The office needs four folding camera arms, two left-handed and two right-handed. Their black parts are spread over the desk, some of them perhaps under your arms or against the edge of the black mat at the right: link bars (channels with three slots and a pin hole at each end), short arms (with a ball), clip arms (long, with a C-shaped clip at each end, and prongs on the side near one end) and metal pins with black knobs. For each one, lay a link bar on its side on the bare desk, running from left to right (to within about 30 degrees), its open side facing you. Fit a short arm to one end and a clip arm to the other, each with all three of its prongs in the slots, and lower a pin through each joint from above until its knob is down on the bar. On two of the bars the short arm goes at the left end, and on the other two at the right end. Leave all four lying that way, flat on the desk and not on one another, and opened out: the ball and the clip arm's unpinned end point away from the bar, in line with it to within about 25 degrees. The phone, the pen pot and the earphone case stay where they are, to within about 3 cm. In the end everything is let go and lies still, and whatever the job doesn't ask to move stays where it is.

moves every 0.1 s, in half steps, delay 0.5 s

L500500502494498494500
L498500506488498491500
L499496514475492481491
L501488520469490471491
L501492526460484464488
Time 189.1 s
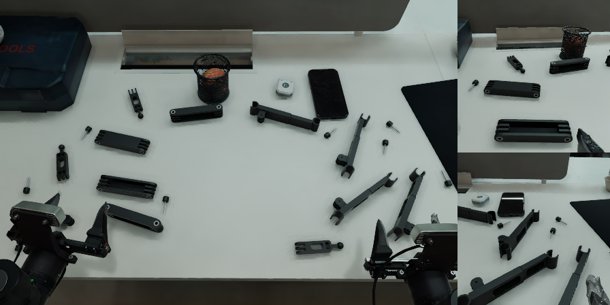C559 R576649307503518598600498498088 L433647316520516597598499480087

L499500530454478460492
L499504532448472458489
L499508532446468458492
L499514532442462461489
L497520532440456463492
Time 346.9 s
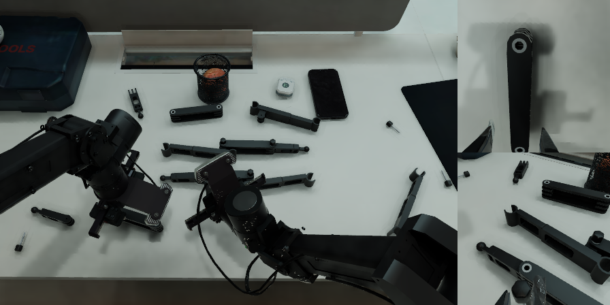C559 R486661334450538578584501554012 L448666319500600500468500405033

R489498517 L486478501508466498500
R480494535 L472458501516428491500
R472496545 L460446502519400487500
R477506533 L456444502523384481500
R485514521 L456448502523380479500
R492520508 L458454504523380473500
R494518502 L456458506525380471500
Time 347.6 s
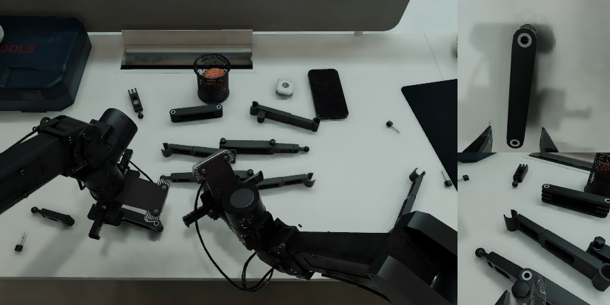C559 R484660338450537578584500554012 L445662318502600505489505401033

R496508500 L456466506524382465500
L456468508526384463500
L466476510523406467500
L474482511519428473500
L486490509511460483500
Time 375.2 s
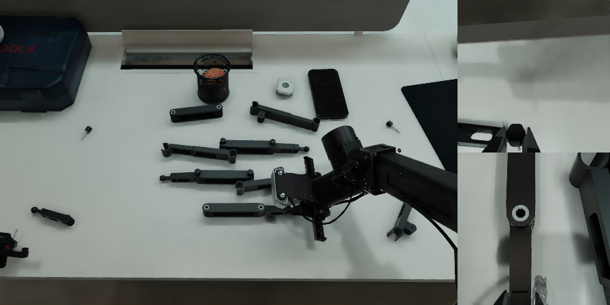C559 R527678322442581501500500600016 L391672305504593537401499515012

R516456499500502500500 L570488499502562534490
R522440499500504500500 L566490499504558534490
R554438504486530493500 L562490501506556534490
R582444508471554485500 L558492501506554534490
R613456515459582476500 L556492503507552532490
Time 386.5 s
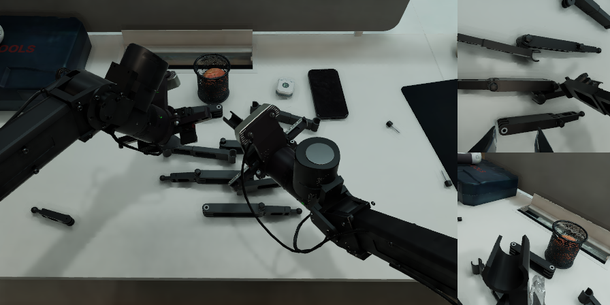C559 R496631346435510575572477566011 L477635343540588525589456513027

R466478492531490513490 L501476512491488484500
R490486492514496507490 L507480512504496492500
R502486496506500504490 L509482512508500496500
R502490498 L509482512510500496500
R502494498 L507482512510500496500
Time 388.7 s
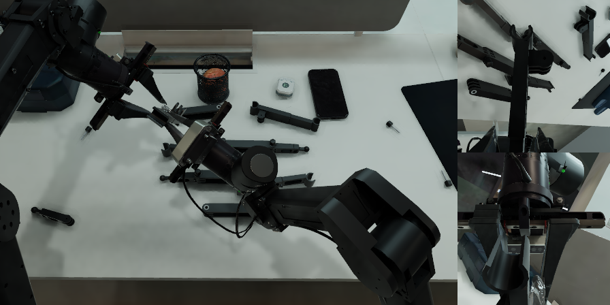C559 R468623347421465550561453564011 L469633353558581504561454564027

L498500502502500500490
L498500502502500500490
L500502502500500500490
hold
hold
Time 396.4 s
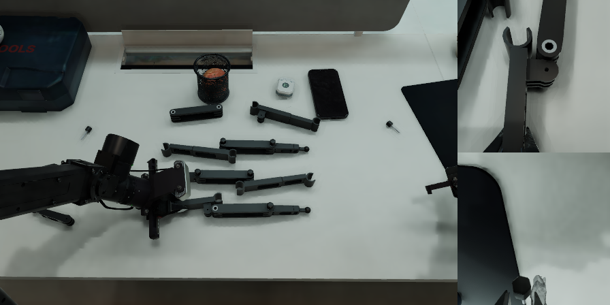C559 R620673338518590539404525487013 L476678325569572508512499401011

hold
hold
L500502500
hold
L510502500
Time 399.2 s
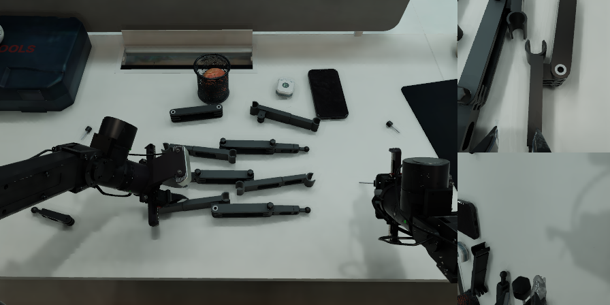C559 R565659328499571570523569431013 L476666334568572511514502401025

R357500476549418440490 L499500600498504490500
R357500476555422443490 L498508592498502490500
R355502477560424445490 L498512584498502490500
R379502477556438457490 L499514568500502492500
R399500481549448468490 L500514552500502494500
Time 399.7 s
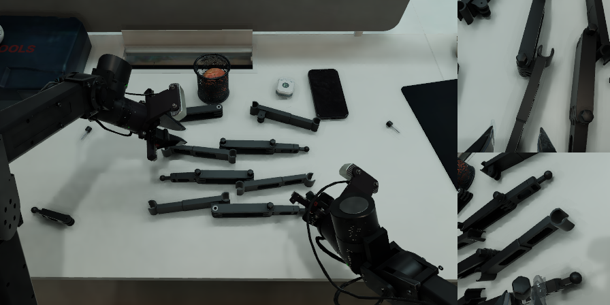C559 R530659321474556578586551492013 L475660364572568510514501401031

R444494493531472483490 L501506528498502494500
R476494497514488493490 L500500508
R494494502 L502494498
L502492496
L502492496
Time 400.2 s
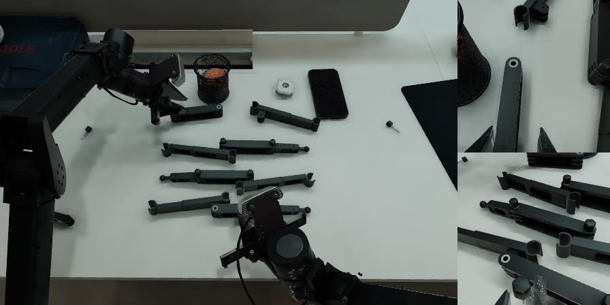C559 R500661314448541575584506554013 L474665386575565511514501401031

L502492498
L502494498
L502496498
hold
hold
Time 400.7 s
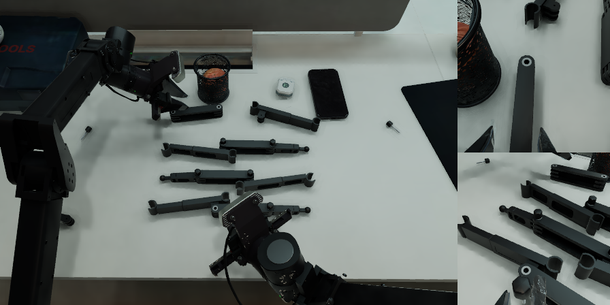C559 R497660314446538575581500559013 L474666387576564510513499401031

L500496502
L500496502
L500496502
hold
hold
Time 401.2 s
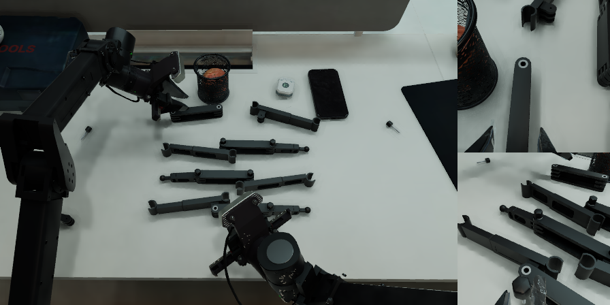C559 R496660314445538575581500559013 L474666386576564509513499401031

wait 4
R494500508 L504510500
R491500516 L510520500
R479496531 L518540501500500502500
R470496543 L526554503
R475504533 L526558505
R487516519 L520562505
R494520508 L510546504
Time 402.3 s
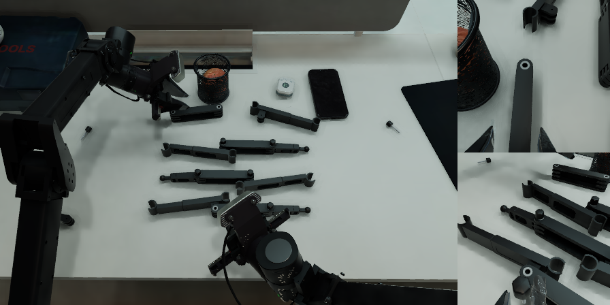C559 R495661315445538574580500559013 L474667387577563510513500401031

R496516502 L504530504
R498506500 L500518502500498504469
L498518500498500504469
L498516500498498504482
L498516498498498504482
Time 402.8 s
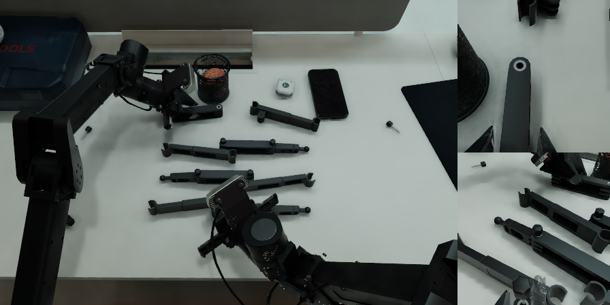C559 R491663322446538575581500559013 L480676387577563509512500401031

L498516498498498504482
L498516498
L498516498
L498516498
L498514498
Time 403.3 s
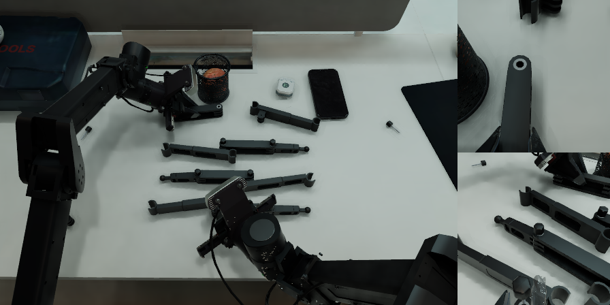C559 R491663323445538575581500559013 L480676388577563510512501401019

L498514500
L496514498
L496514498
L498512498
L498512498
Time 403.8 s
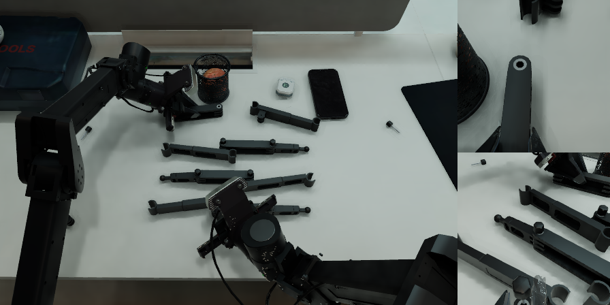C559 R491663322445538575581500559013 L480676388578562510512501401019

L498512498
L498512498
L498512498
L498512498
L498512498
L498496498
R498502498 L498482498
R498510498 L498456498
R500518500 L496430496
R502524502 L500432498
R500522502 L502442498502502492490
R502512502 L502456500504502492490
R502508500 L502462502504502492490
R504510500 L504464504504502492490
R504510500 L504466504506502492490
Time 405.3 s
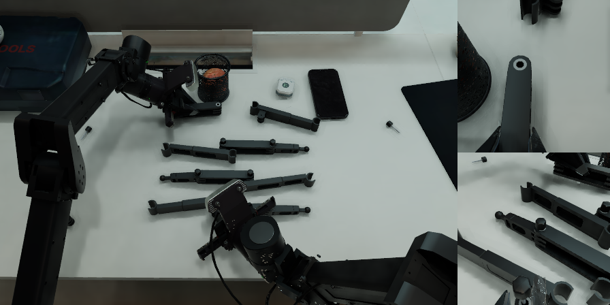C559 R490666322445538575581500559013 L480671387574567509513499401019

R504510500 L504472502504502492490
R504510500 L502474502504502492490
R504508500 L504472502504502492490
R504508500 L504478500504502494490
R502508500 L504486500
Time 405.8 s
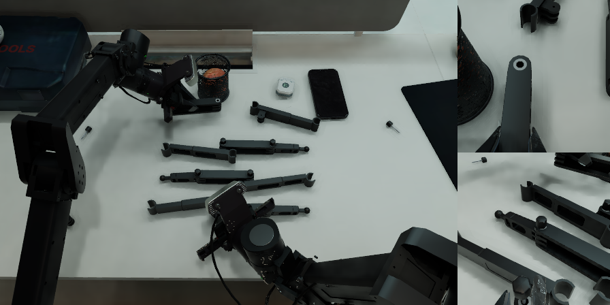C559 R490666322445536575581501559013 L480669387574567509513499401019

R502508498 L502494500
R502508498
R502508500
R502506500
R502506498
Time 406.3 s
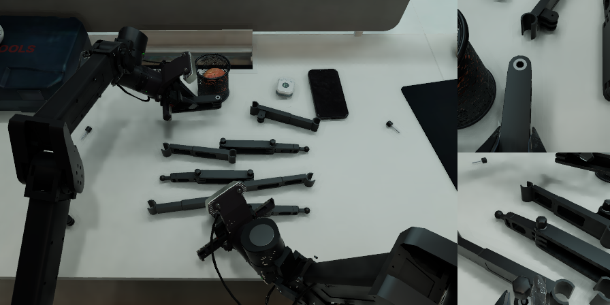C559 R490666322445536575581501559013 L480666388576564510512500401019

R502506498
R502506498
R502506498
R502506498
R502506498
R502514498
R502522498
R504528496
R506534494
R506534492496500494490
R508532492494500492490
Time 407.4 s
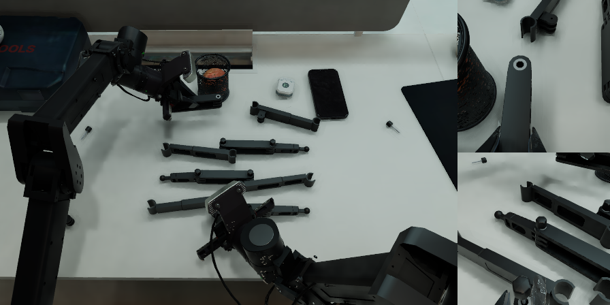C559 R490666323445536575581501559013 L480666387576564510512500401019

R510532492494500490490
R510534492494500490490
R510532492492500490490
R510530492492498490490
hold
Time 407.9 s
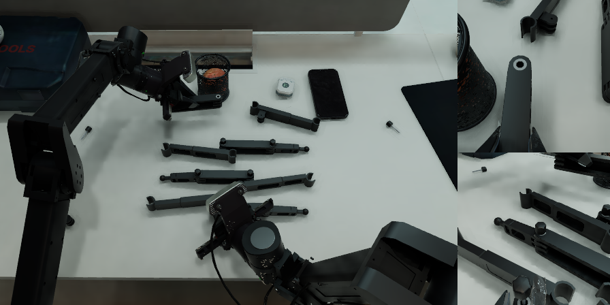C559 R489666323444531577581502558013 L480666387576564510512500401019

hold
R498496500
R498498500
R496498500
R498498500
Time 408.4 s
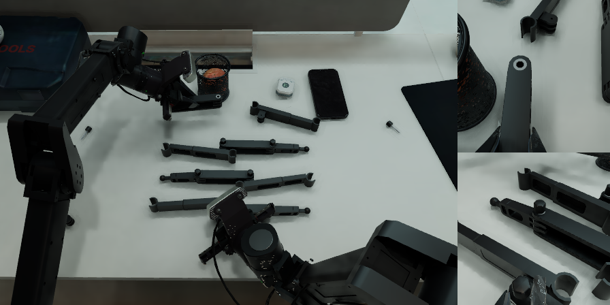C559 R491672322446537575581500559013 L480666387576564510512500401019

R498498500502500500514
R498496500502500500512
R500494500502502500509
R502492500
R513478487
R521464475
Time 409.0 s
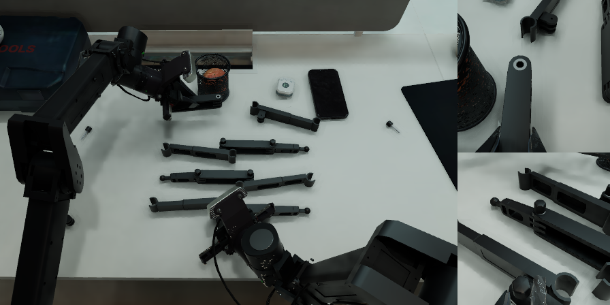C559 R491672322445537575581500559014 L480666387576564510512500401019

R526452489502500498500 L503488488
R524440509504498494500 L507476476
R532442545503492482500 L514454445500504502490
R539448572501486468500 L522442417
R546456590496482462500 L529444393502506502490
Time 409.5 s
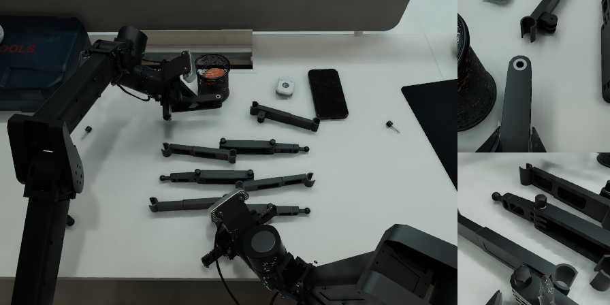C559 R494671318446541574580498560023 L480666387576564510512500401019

R550464592490476460500 L529452387502506502490
R554470598486472463500 L527472379
R557476600484470465500 L526484373500502504490
R554484598485470473500 L528504373502504502490
R552488594483470479500 L528518373502504502490
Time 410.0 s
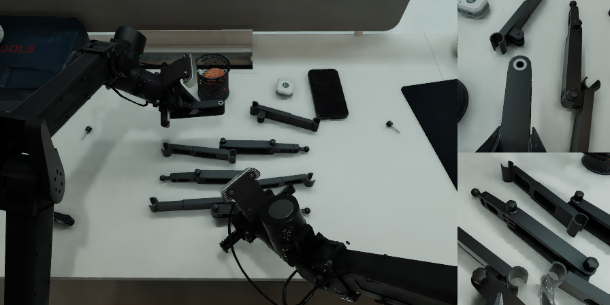C559 R503663329451554568575486565023 L483655370577564506508500400019

R546492590485470489500 L528542377502502502490
R544494586486472493500 L529552383502502500490
R540496578488476499500 L527570393
R537498574490478502500 L527578397502500498490
R531500569494480506500 L522572419
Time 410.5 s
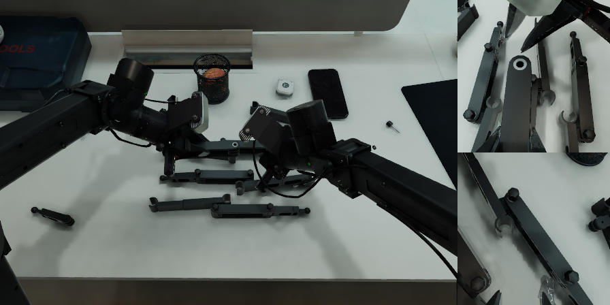C559 R518661354456577547556483581023 L490650336577563501502500400019

R529500563494482508500 L517562443
R523500555496486510500 L511548479504494500490
R518500547498488510500 L506540500
R511496532502492508500 L502538510
R505492518504494506500 L500540508
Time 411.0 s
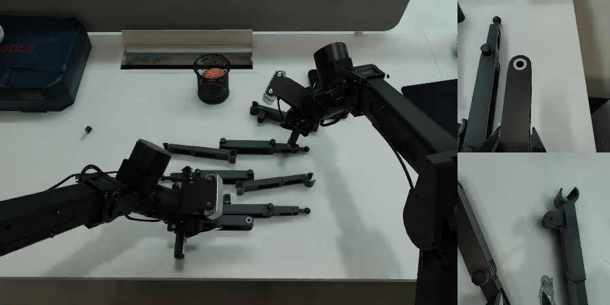C559 R530664373452583527542495591023 L496666306578562497496499400019

R497482514508496506500 L500530508
R495480512508496504500 L498520508
R495480512508498504500 L498512506
R495482512508498502500 L498512504
R495482512510498502500 L498512506
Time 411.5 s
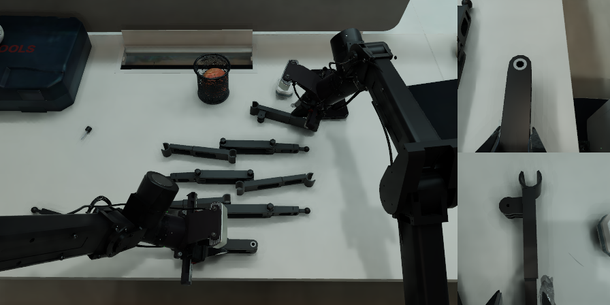C559 R536668381447582519537503593023 L497675302579561498498500400019

R495482512510498502500 L498510506
R497482512508498502500 L498510504
R496482508506500502500 L498508504
R496492502 L498508504
L496508504
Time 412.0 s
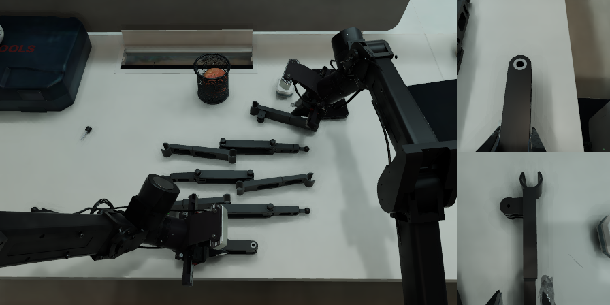C559 R536668381446582518536503593023 L498676302579561499498501400019

R498494502 L496506502
R500496502 L496506502
R500496502 L496506502
L496506500
L496506500
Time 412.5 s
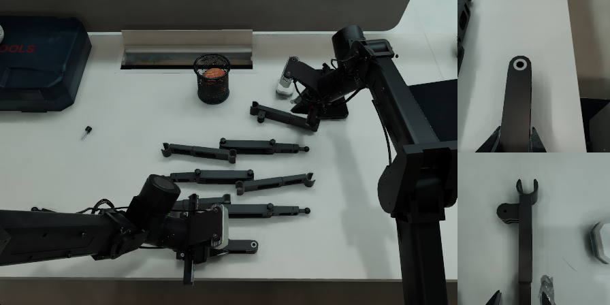C559 R536667383445581520535501594023 L498676303579561499498501400019

L496504500
L496504500
L496504500
L496504500
L496504500
L498504500
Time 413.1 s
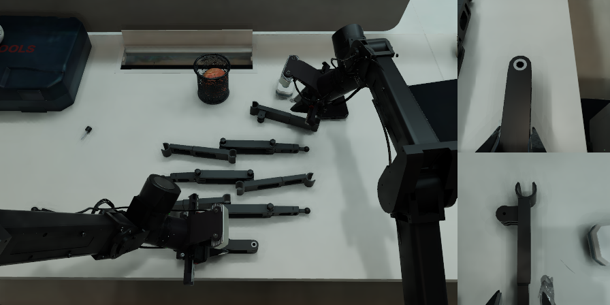C559 R536666383445581521535500594023 L498676303579561499498501400019

L498504500
L496504500
R496510502 L496504500500500502516
R492520502 L498504500500500502516
R484542507 L500498498500502500512
R482558509 L516474495499508488500
R482556511 L508456496499508486500
R484556509 L494444498500506490500
R492538506 L486438497500504492500
R496524504 L484440493500504494500
R500514504500500500476 L494460492498506494500
R500512502500500500476 L504478494498506494500
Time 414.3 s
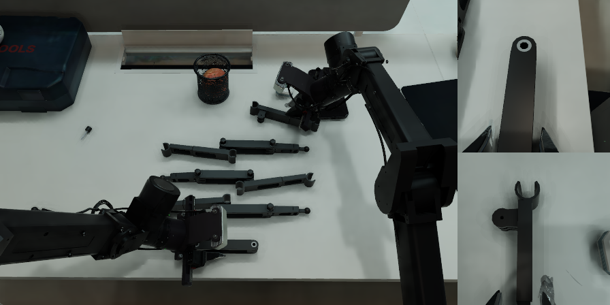C559 R532674384445581521534499594023 L496677303576565501501501400033

R500512500500500500489 L508488494498506494500
R500512500498500500490 L508486496500504492500
R502512500498500500489 L510486496500504492500
R502510498 L510486496500504492500
R502510498 L506488498500504494500
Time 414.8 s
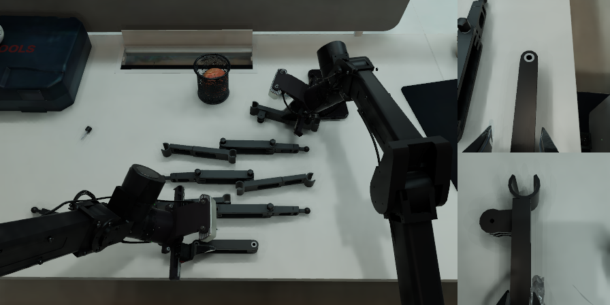C559 R531677384445581521535499594011 L492669304576565501501501400033

R502510498 L504492500
R502508498 L502494500
R502508498
R502508498
R502508498
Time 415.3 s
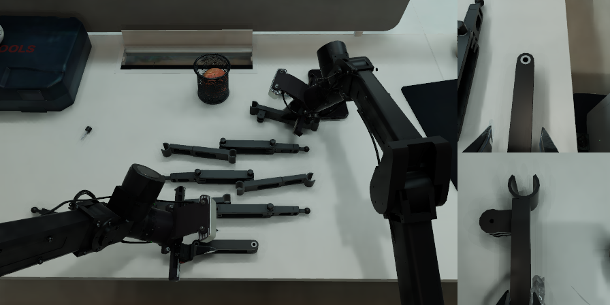C559 R531677385445580521535499594011 L492668303578563500499500400033

R502508498
R502508498
R502508498
R502506498
R502506498
